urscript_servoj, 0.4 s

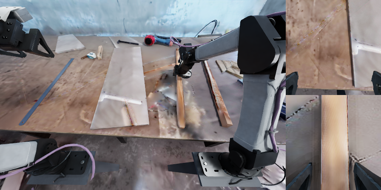R joints 9 128 87 -21 10 18, 515 -256 25, 48 -10 -87, -20 -98 0, 52. L joints 12 74 90 -79 5 11, 274 354 313, 47 0 -88, 0 -100 0, 90. Camera -14 0 464, 62 1 -78, 1 -100 0
servoj([0.1578, 2.2373, 1.5130, -0.3649, 0.1743, 0.3171]) # right
rq_move(108) # right
servoj([0.2127, 1.2918, 1.5729, -1.3729, 0.0946, 0.1964]) # left
rq_move(0) # left

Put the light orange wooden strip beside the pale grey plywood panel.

servoj([0.1555, 2.2220, 1.4864, -0.3493, 0.1711, 0.3134]) # right
rq_move(255) # right
